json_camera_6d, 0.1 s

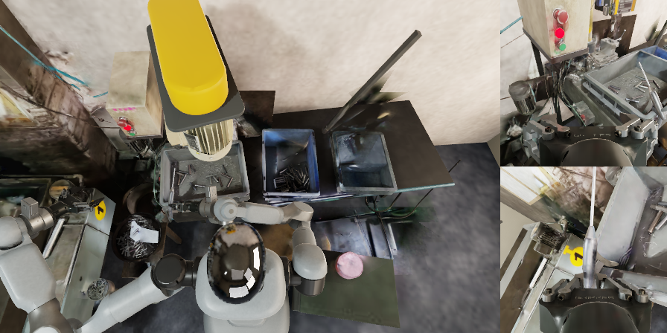R -347 170 1157, -86 1 51, 51 -3 86, 19. L -615 99 1031, 40 -36 84, 88 42 -23, 102. Camera 1233, 0 -47 -88
{"right": {"position": [-0.347, 0.170, 1.157], "rotation": [-0.023, -1.000, -0.022, 0.508, -0.030, 0.861], "gripper": 0.019}, "left": {"position": [-0.615, 0.099, 1.031], "rotation": [0.269, -0.831, -0.487, 0.876, 0.421, -0.234], "gripper": 0.102}}

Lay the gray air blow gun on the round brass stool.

{"right": {"position": [-0.346, 0.169, 1.159], "rotation": [-0.021, -1.000, -0.021, 0.510, -0.029, 0.860], "gripper": 0.000}, "left": {"position": [-0.615, 0.099, 1.031], "rotation": [0.269, -0.831, -0.487, 0.876, 0.421, -0.234], "gripper": 0.102}}
